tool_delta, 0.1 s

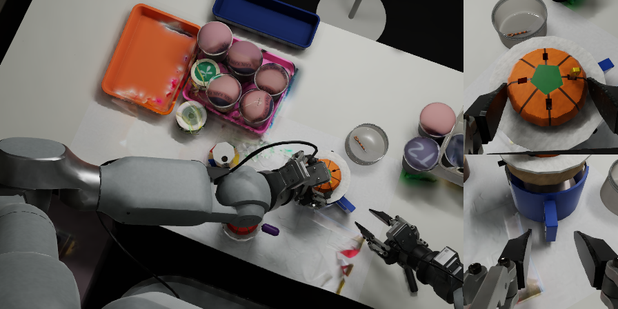R 286 1235 111, -51 65 56, 74 0 67, 42. L 193 1212 199, 57 79 24, 39 0 -92, 72. Camera 1317, 0 98 20, 100 0 0

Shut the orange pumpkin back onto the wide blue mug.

R500500500500500500500 L500502505500500500459
